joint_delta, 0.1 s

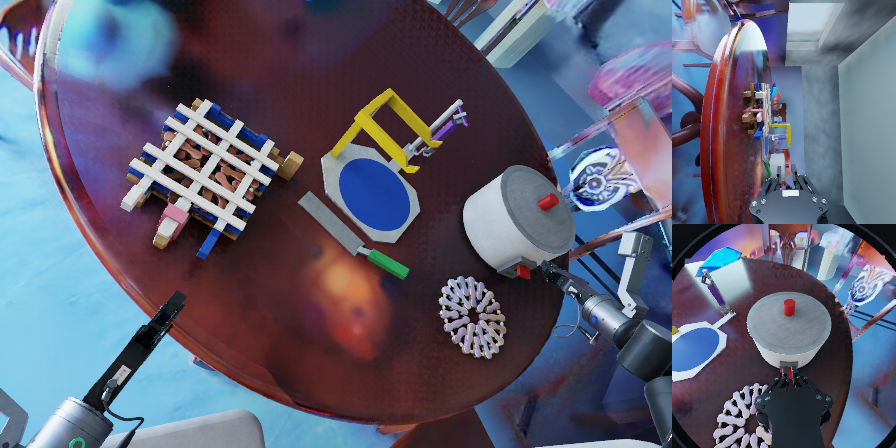R joints -53 46 47 -96 58 26 5, 321 -646 128, 74 -28 -61, -35 -94 0, 6. L joints 23 50 40 -110 -113 -6 -31, 306 71 122, 74 -67 0, 0 1 100, 18. Camera 136 197 697, 38 -51 -77, -22 -86 46

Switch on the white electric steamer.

R512502481512498494494494 L500500500500500500500501
